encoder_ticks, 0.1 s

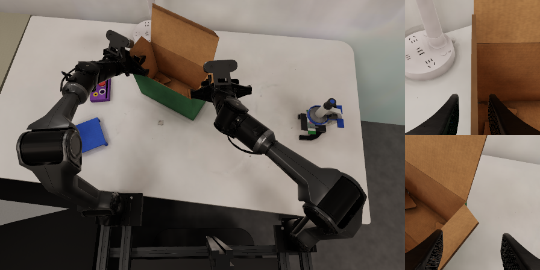R joints 45 97 -83 -46 45 63, 375 3 243, 76 16 -62, 20 -98 -1, 51. L joints 9 102 -65 -66 25 85, 490 279 168, 75 -32 -58, -40 -92 -1, 25. Camera -23 2 878, 34 4 -94, 12 -99 0
2558,3147,1106,1527,2554,2767,51,2145,3205,1309,1294,2330,3017,25

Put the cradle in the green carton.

2525,3134,1133,1529,2588,2800,52,2157,3170,1293,1360,2368,2945,26
